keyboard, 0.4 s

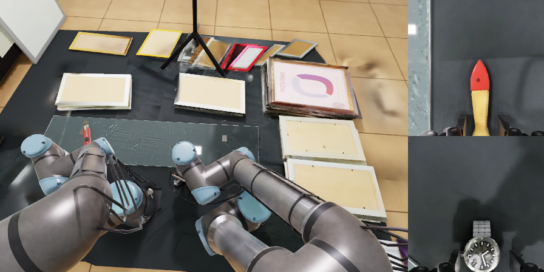R -42 916 261, 1 100 0, -80 1 -60, 61. L -502 920 284, 0 100 0, -5 0 -100, 40. Camera 940, 2 89 46, 100 -2 0

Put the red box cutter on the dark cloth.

R> r31 s1 x1 L> r22 x1
